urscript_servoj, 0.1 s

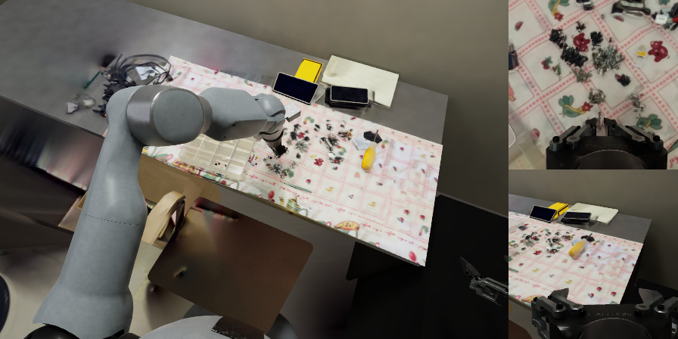R joints -128 29 104 113 64 -35 -34, 418 -446 234, 75 31 -58, 38 -93 -1, 101. L joints 130 84 -55 -65 -133 36 8, 633 86 11, 18 -12 -98, -60 -80 -1, 14. Camera 137 -9 879, 42 16 -89, 35 -94 0
servoj([-2.2370, 0.4991, 1.8066, 1.9721, 1.1157, -0.6114, -0.6003]) # right
rq_move(0) # right
servoj([2.2773, 1.4707, -0.9622, -1.1301, -2.3293, 0.6290, 0.1433]) # left
rq_move(221) # left

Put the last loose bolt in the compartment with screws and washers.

servoj([2.2834, 1.4625, -0.9713, -1.1289, -2.3299, 0.6352, 0.1409]) # left
rq_move(244) # left
